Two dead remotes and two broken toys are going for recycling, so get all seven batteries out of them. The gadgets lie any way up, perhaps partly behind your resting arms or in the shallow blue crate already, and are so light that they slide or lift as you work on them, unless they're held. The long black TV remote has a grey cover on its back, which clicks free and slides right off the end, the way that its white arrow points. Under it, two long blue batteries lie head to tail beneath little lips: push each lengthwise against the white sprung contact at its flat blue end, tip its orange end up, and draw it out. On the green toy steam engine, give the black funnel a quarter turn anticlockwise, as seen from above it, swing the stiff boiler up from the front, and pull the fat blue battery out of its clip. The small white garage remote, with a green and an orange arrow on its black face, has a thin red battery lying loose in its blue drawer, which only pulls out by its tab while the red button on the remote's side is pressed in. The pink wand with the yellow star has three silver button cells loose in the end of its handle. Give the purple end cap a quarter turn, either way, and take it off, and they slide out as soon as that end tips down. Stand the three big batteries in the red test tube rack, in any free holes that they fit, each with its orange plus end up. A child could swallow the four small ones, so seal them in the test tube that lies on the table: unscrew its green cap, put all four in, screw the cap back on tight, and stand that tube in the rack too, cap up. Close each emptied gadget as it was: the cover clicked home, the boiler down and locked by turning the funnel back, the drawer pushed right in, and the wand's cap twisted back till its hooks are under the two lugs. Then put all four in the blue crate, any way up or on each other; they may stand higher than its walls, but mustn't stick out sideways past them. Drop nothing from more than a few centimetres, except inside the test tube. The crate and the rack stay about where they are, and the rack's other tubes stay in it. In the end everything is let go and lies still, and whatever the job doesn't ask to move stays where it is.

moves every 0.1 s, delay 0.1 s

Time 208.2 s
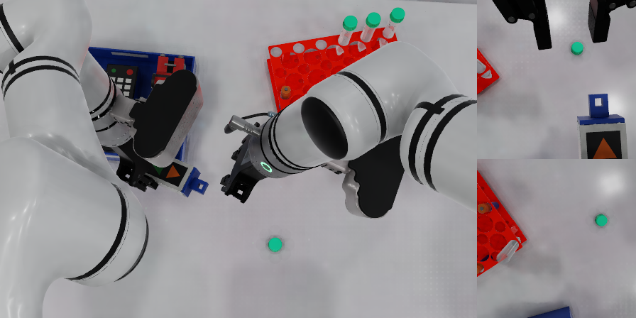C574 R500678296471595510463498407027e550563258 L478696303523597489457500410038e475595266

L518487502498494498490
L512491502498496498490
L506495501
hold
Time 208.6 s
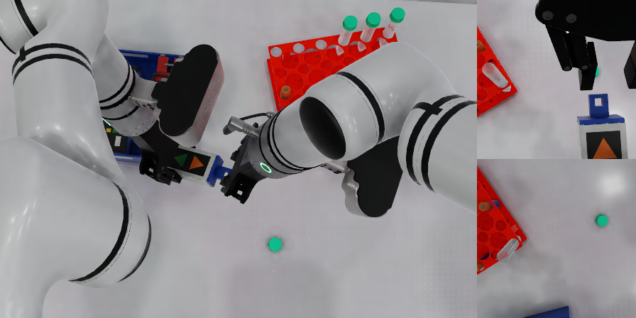C574 R500678296471595510463498407027e549563258 L484692303526596488463498407038e476594266

hold
hold
R499503501
R499505502
R498511503500499501500
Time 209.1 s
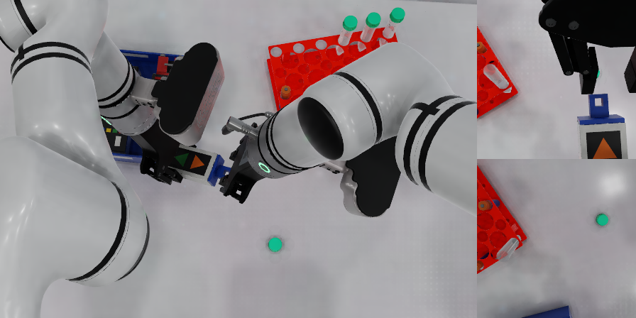C574 R499679297471595510463498407027e549565259 L484692303526596488463498407038e476593266

R497516504
R496519502499499501500
R495519501
R497514501
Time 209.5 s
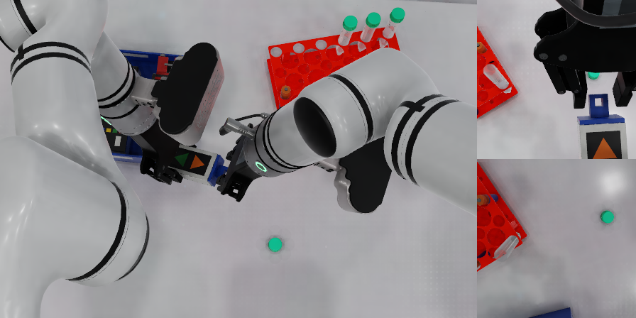C574 R498686298470595509464497407027e548569261 L484692303526596488463498407038e476593266

R498509500
R498504500500499500472
R499502499500499500472
R500501500500500500484
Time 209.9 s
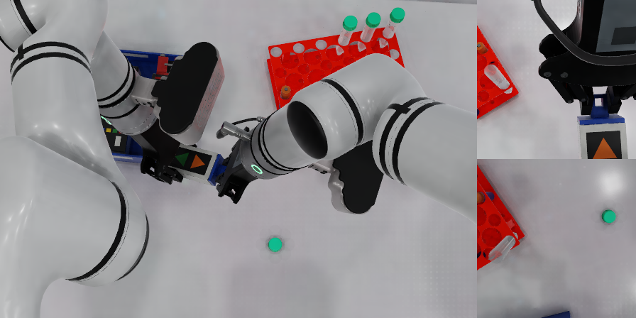C574 R497688298470595508464497407016e547571262 L484692303526596488463499407038e476593266

R500500500500500500485
R500500500500500500485
hold
R502500500
R504499499
R509497497
R513496496
R516495495
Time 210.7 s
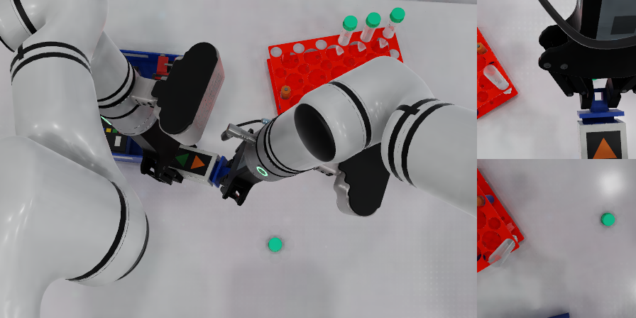C574 R500687297470595508464497407016e549569262 L484692303526596488463498407038e476593266

R518495495
R517495495
R516495495
R512496497
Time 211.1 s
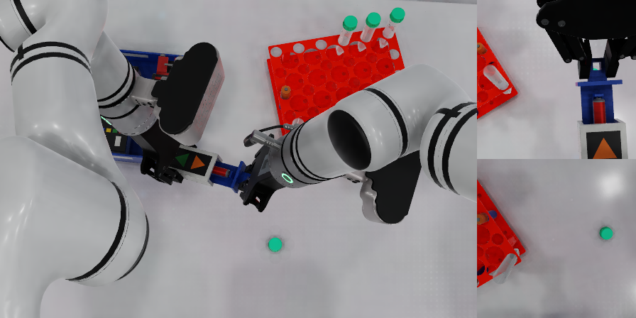C574 R506685295470595508465497407016e554566261 L484692303526596488463498407038e476593266

R508497498
R505499500
R502500500
R501500500500500500514
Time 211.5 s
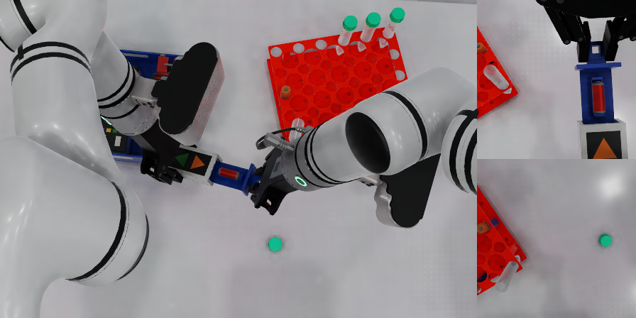C574 R508685294470595508465497407016e555565261 L484692303526596488463498407038e476593266

R501500500500500500511
R501500500500500500509
hold
hold
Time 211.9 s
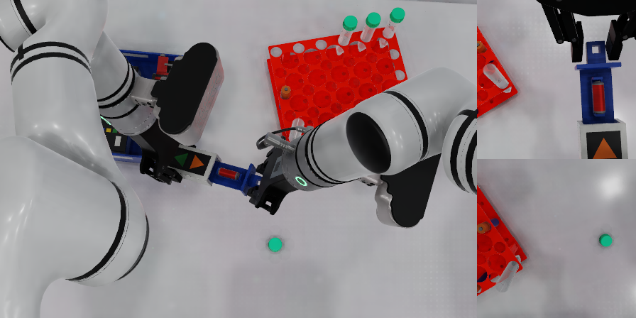C574 R508685294470595508465497407025e556564261 L483692303526596488463498407038e476593266

hold
R502496500
R503492500
R500485501
R496480502500500499500
R490486504500500498500
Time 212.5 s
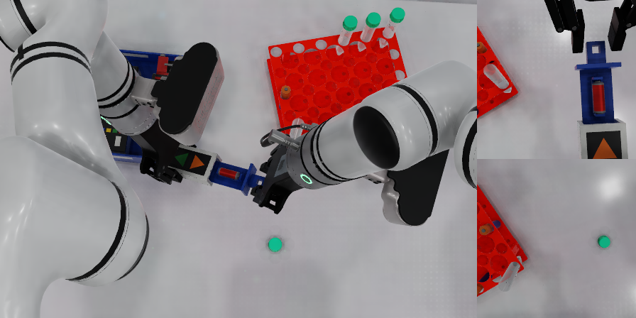C574 R508680294471595508464497407025e556563260 L484692303526596488463498407038e476593266

R487495505
R488501503499500498500
R490501502
R491500502
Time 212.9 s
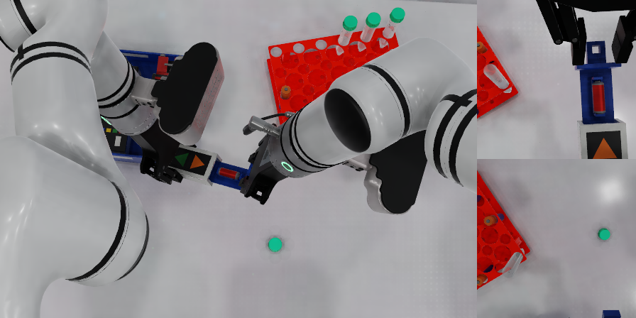C574 R504679296473596508464497407025e552563259 L484692303526596488463498407038e476593266

R493500501
R492500501499500499500
R491500501
R491499501
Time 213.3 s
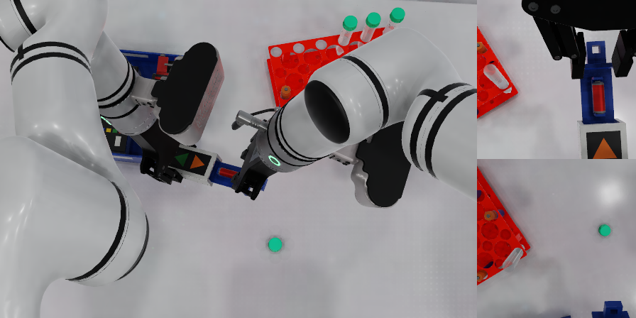C574 R502679297474596507464497407025e549564259 L484692303526596488463498407038e476593266

R495499499
R497499499
R497500499
R497500499
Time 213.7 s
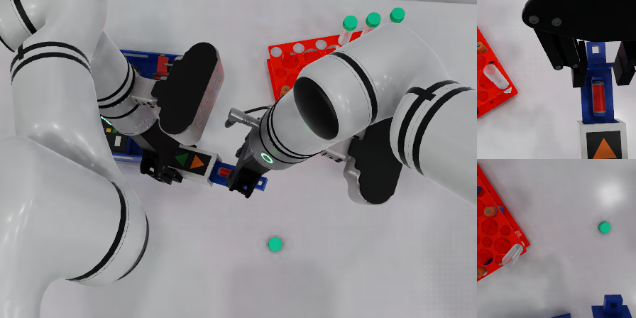C574 R501679298474596507464497407025e548565259 L484692303526596488463498407038e476593266

R498500499
R498499499
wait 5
R500502499
R500503499
R500508498
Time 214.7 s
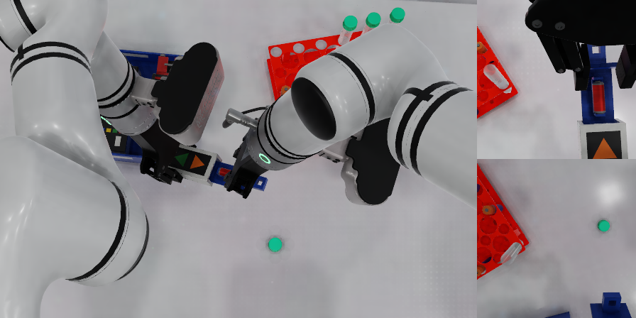C574 R501679297474596507464497407025e548566259 L484692303526596488463498407038e476593266

R500512498501499500500
R500514498
R500514499
R500510500
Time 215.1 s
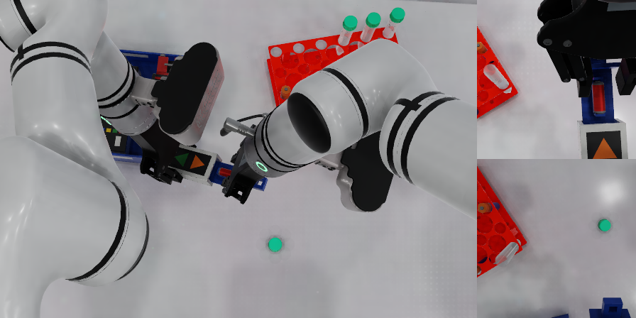C574 R500683297474596507465498406025e547567260 L484692303526596488463498407038e476593266

R500507501
R501504502500500500474
R502502501500500500474
R501501500500500500486
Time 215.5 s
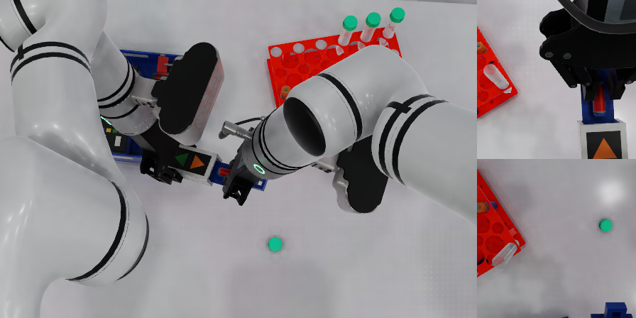C574 R499685297474596507465497406009e546569260 L484692303526596488463498407038e476593266

R501500500500500500492
R501500500500500500492
R501501500500499500492
R500499501
R500497501501500501492
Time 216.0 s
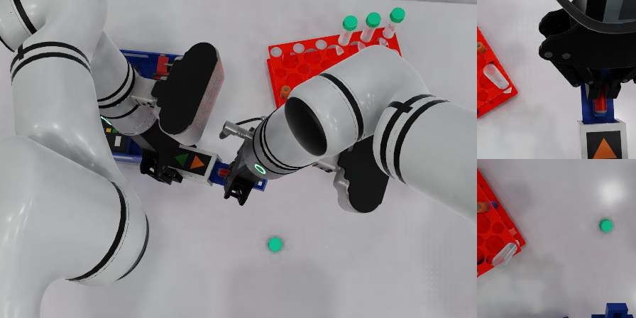C574 R500685297474596507465497406009e547568261 L484692303526596488463498407038e476593266

R498491501502500504492
R497487501502500506492
R498485503503501507492
R499485503503501507492
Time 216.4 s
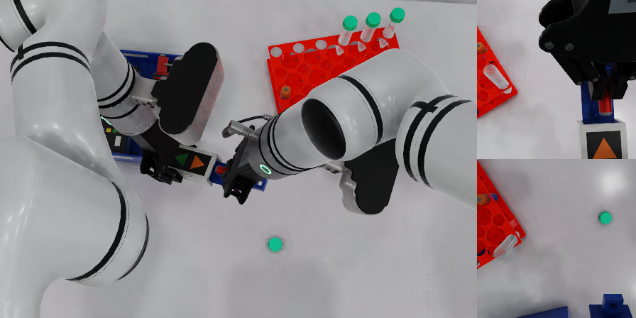C574 R499681297467594510465498406009e551566260 L484692303526596488463498407038e476593266

R500489501502500506492
R500492502501500504492
R501497501
hold
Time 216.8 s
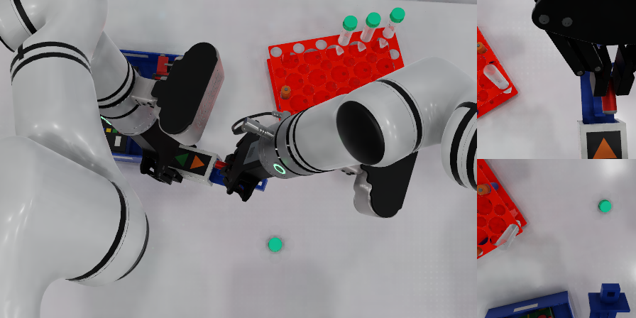C574 R498678298461591512465497406009e556564260 L484692303526596488463498407038e476593266

hold
hold
R501502503499505503492 L500502500503504499490
R502503505498510506492 L500503500506507497490
R507508510493522513492 L501506501510510494490
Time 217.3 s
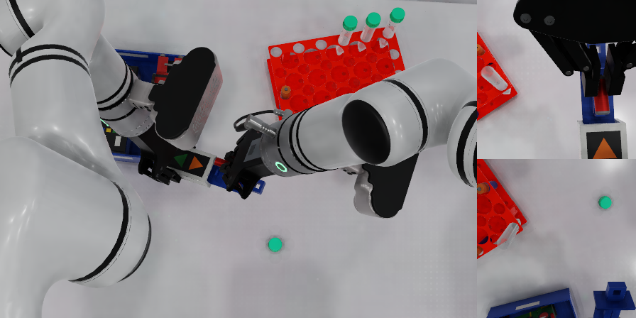C574 R499678299459590513459495409009e561566262 L483693303527596490458503409038e476592266

R509510515490532519492 L501508502514513492490
R515514519485538523492 L500509503515511491490
R514514518482540525492 L500509504514509491490
R518516519478540525492 L498510505512507492490
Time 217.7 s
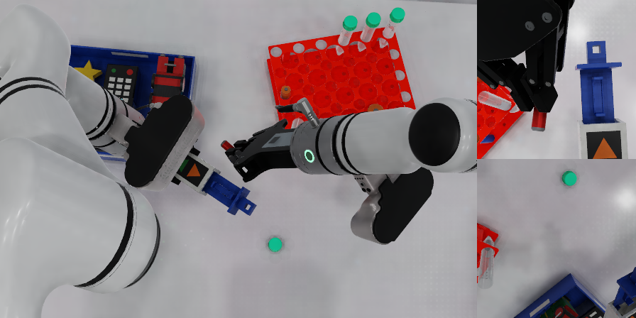C574 R501682306441577523428462441009e578577266 L484697304539592504443527423038e476591266

R518516516476538526492 L497511505510504493490
R520516517474537526492 L498511506509502493490
R519517514472536526492 L498510506508501494490
R517516511471534526492 L497510506507499495490
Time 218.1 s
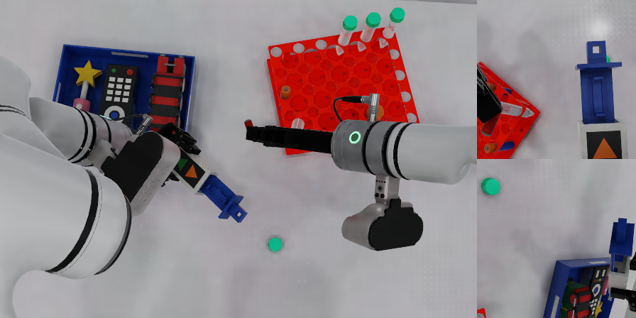C574 R507687313429562533435424500009e598598263 L484701306548587514441543432038e471593268

R517515509470533526492 L497510506506498495490
R517514509470532526492 L497510505505497496490
R516514508470532527492 L497510506505497497490
R516514507469531527492 L498510506504496497490
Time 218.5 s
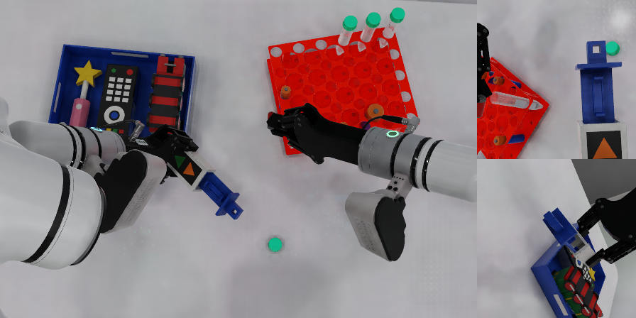C574 R514691317425549544479419556009e607614255 L483704309552582522445552435038e467596269

R516514506469530528492e507528480 L498510505504496497490
R515511505473528526492 L498509504503496498490
R515510504474526525492 L498509504503495498490
R510508501481518518492 L499506503502496499490
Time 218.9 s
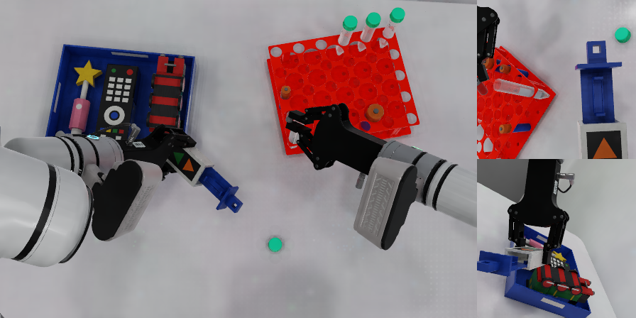C574 R520695319428541556534451580009e610625247 L482708311554579530451558435038e465599270

R507505501489511511492 L499505501
R502502500495505505492 L501502501
hold
hold
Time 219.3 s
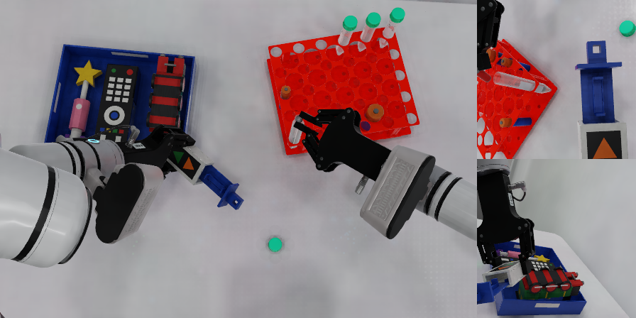C574 R522697320430540559546462581009e611628244 L482709311553579531452558434038e464600270

hold
R499499499498502498492
R499499499496503495492
R499498498494504495492
R501500498494504494492
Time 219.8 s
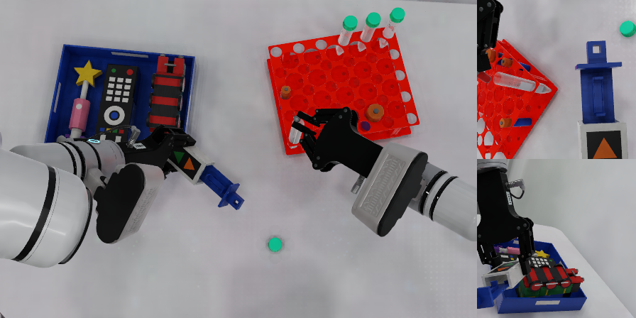C574 R522696320434547559546463581009e612629242 L482709311553579531452558434038e464600270

R500500497496502497492
R499501498
hold
hold
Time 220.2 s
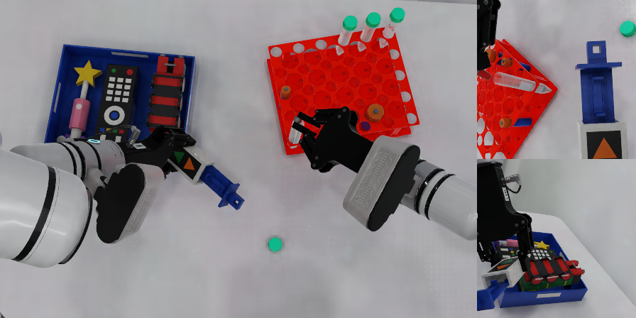C574 R522696319437550559547465581009e612631240 L482709311553579531452558434038e464600270

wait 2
R501502500
R502504500501500499492
R502505500
R500505500
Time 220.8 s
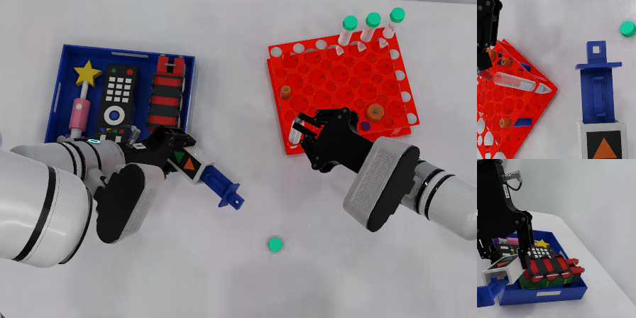C574 R522697319437550559547464581009e612631240 L482709311553579531452558434038e464600270

R500505500
R500504499
R499503499
R499503499
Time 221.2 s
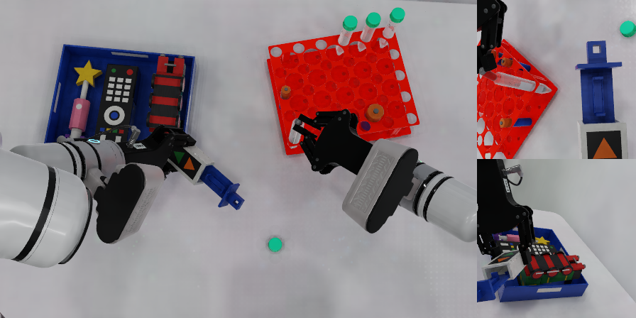C574 R522699319437550559547464581009e611632240 L482709311553579531452558434038e464600270

R499503499498500501492
R500504499496500502492
R502502503490500506492
R503501505485500509492
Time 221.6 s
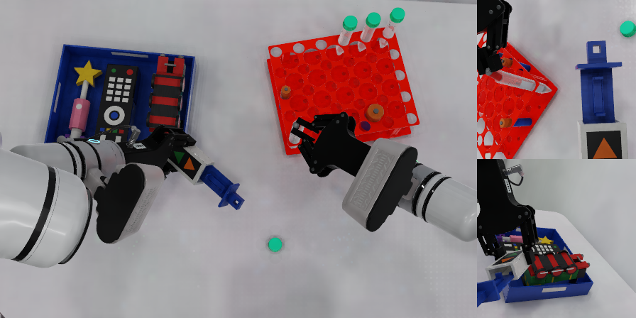C574 R521702317434552554550476583009e609626246 L482709311553579531452558434038e464600270

R505496511487499507492
R500494510489498507492
R498496505495497503492
R498498502
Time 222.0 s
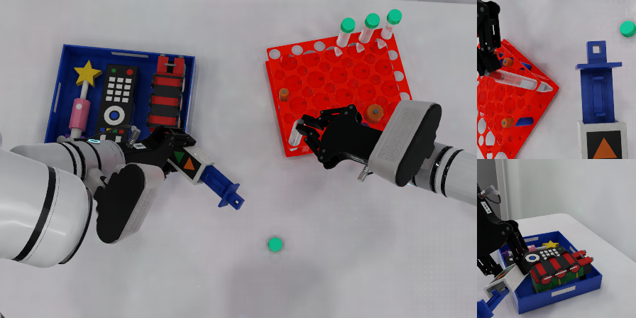C574 R523701320429554545551495586009e603613259 L482709311553579531452558434038e464600270

R498499499
hold
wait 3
R500500500500500500514
R500500500500500500511
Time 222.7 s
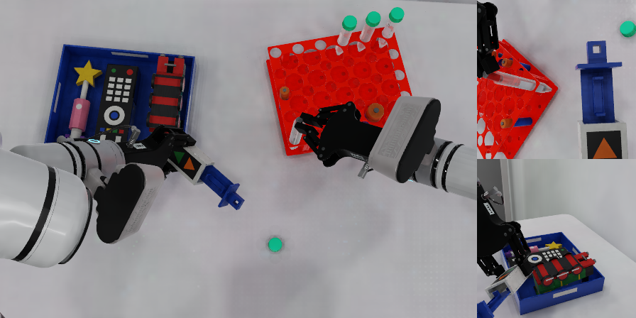C574 R523701320429554544550495587010e601612260 L482709311553579531452558434038e464600270

R500500500500500500508
hold
hold
hold
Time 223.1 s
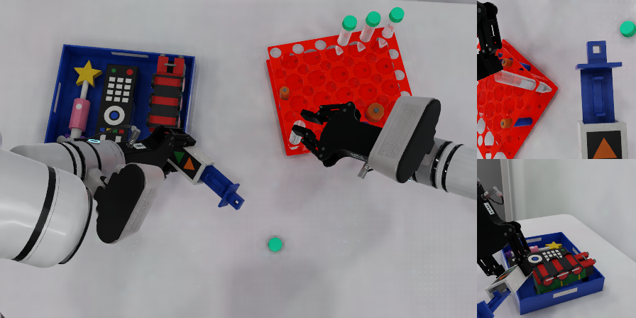C574 R523701320429554544550495587018e602612260 L482709311553579531452558434038e464600270

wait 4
R502497499
R505493497
R513484493
R519477490
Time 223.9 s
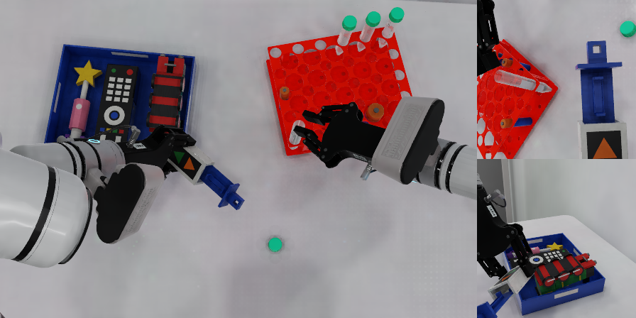C574 R524698318428554544549495587018e603608259 L482709311553579531452558434038e465599270

R506473480508488493481 L504489496493486495490
R490471471516474486481 L509479493485473491490
R474473468517471487491 L511474495485473491490
R469478471516474489500 L509476497487476492490
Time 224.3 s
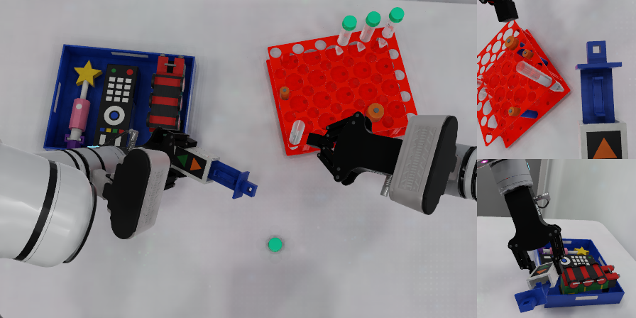C574 R522687308425558533521474594000e606597259 L485703309552579533480548415038e467593269

R475489479511481493500 L506482497491483494490
R484495490508486496500 L505487498494488496490
R494500497504493497500 L502493500497494498490
R497499499 L501496501
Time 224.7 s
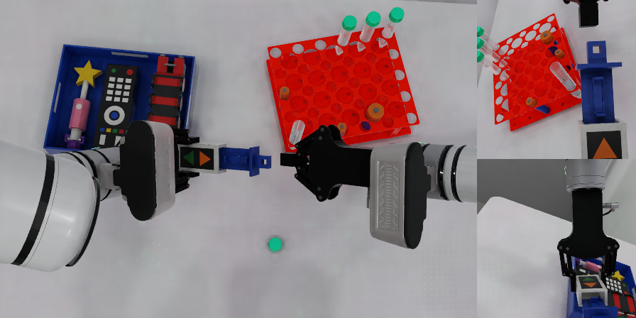C574 R514684302424560524499462592000e602591261 L487698308550579534500539408038e469587268

hold
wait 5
R498502500
R497503501
R492505502
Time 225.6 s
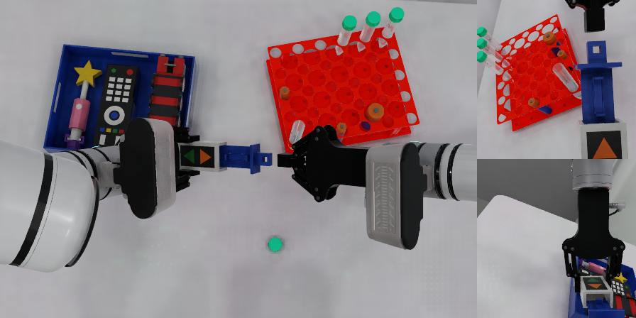C574 R514685302424561524499462593000e601592262 L487698308550579534500540408038e469586268

R489506503
R485508503
R484508503
R482508503
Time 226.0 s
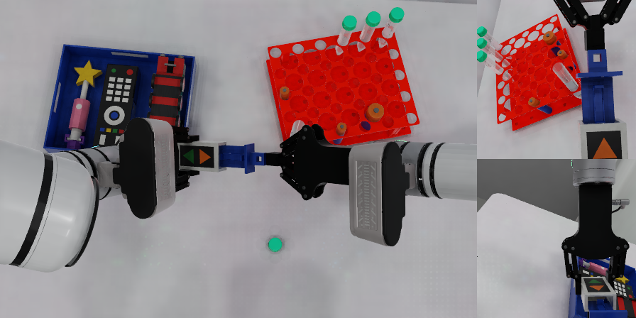C574 R509688303424561524499462593000e598595264 L487698308550579534500540408038e469586268

R482508502
R483507502
R485507502
R488505501
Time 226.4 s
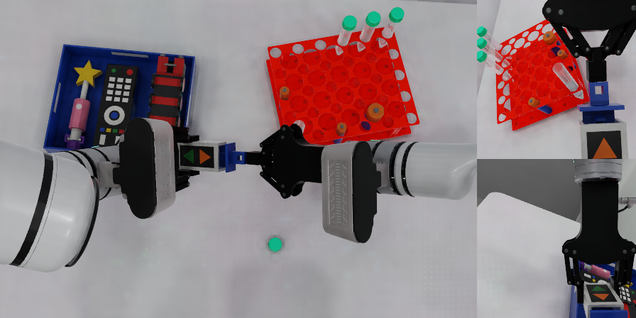C574 R503691304424561524499462592000e594598266 L487698308550579534500540408038e469586268

R492503501
R496500500
R497499500
R500498499
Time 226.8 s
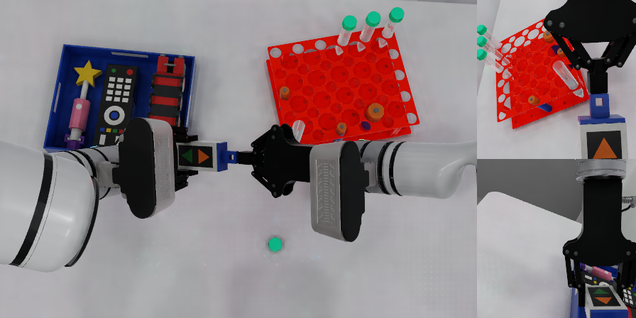C574 R502692305424561524499462592000e593600266 L486698308550580534500540408038e469586268

R502497499
R504496499
R505496498
R506496498 L498501500
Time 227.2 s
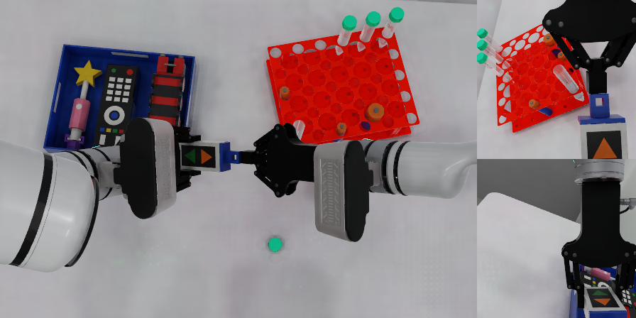C574 R503690304424560524499462592000e594599266 L487698308551579534500540408038e469586268

R507497498 L497501500
R507498498 L497501500
R506498498 L498501500
R504499499 L498501500
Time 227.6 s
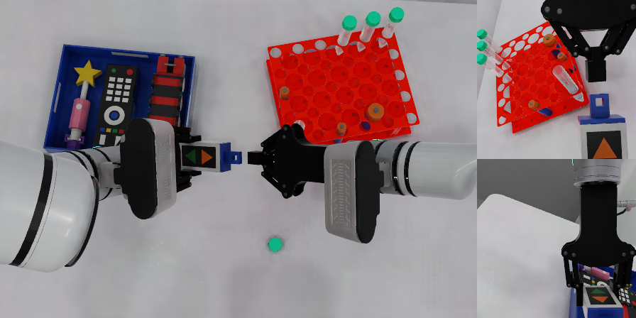C574 R505689304424560524499462592000e596597265 L487698308551579534500540408038e469586268

hold
hold
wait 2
L495502503497496500490
L491503505494492500490
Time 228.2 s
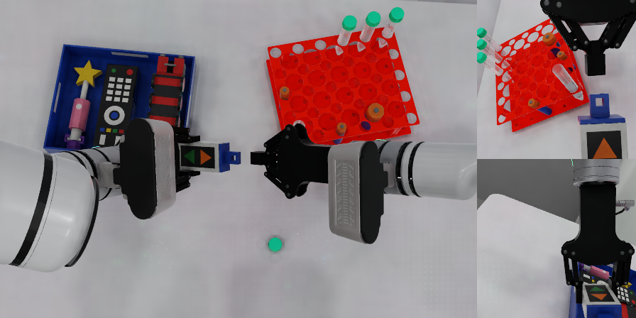C574 R506689304424560524499462592000e596597265 L486698308550580534502538407038e469586268

L481506512487482501490
L473509516482474502490
L464509523481469504490
L462509523481466504490
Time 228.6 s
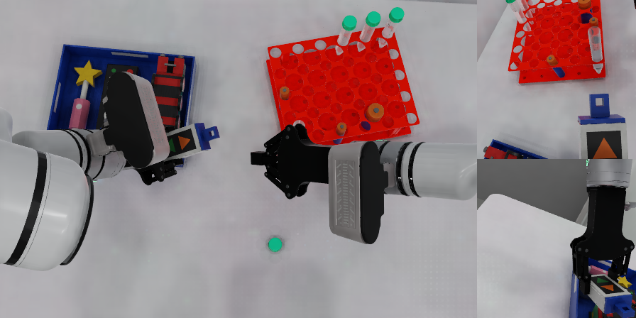C574 R506689304424560524499462592000e596597265 L476702314536588529538514409038e468586268

L475506515489480503490
L476509513490479504490
L468511516485467504490
L477508513491480504490
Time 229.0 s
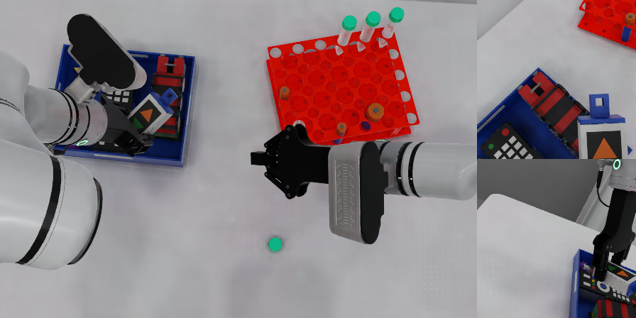C574 R506689304424560524499462592000e596597265 L462704322520595524574501433038e468591268

L483511506492483504490
L480513508490472505490
L484512508493479505490
L494511500495489503490
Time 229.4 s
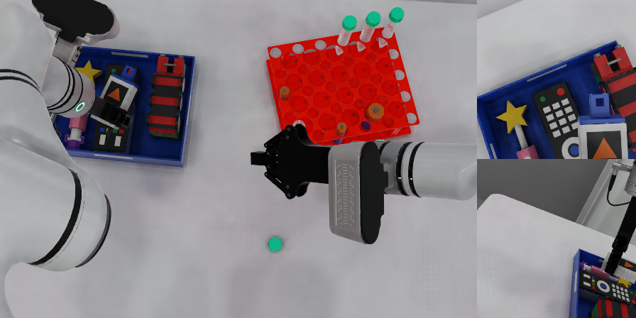C574 R506689304424560524499462592000e596597265 L455708326508598518591500459038e468599269

L497506498497495501490
L500503499
hold
hold
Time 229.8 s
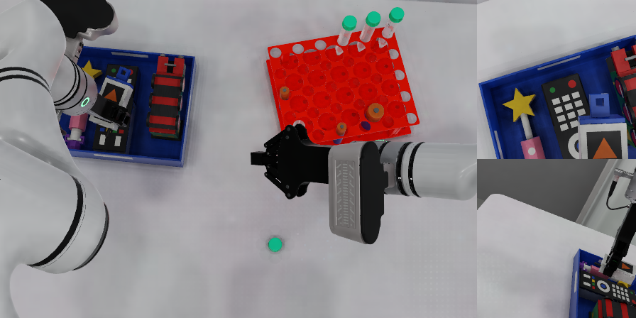C574 R506689304424560524499462592000e596597265 L454709326506598516593500463038e467602269

hold
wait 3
L500503499
L500506499
L500513500
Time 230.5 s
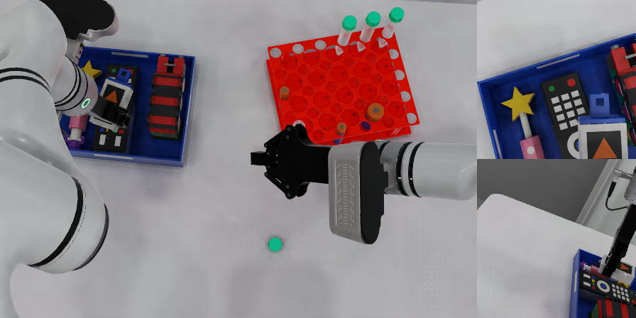C574 R506689304424560524499462592000e596597265 L454710325506599515593500463038e466603269

L500517501
L500515500
L500512500
L500511500
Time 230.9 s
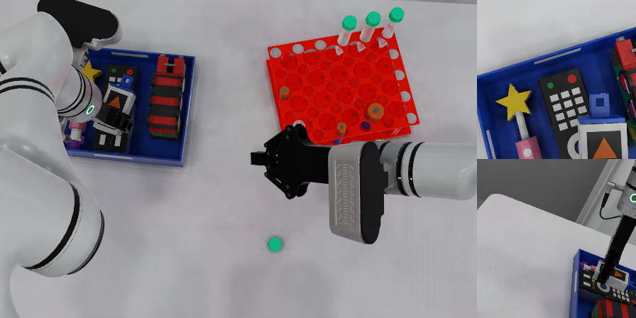C574 R506689304424560524499462592000e596597265 L455716326506599516593500463038e465607269

L499510500
L499508500
L499508501
L500505500
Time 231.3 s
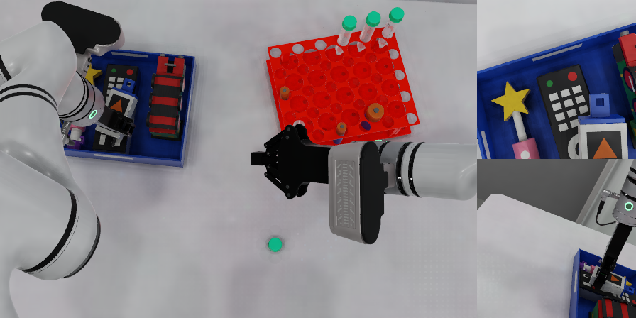C574 R506689304424560524499462592000e596597265 L455720326506599516593500463038e464610269

L500505500
L500506501
L499505501
L499502500500500500514
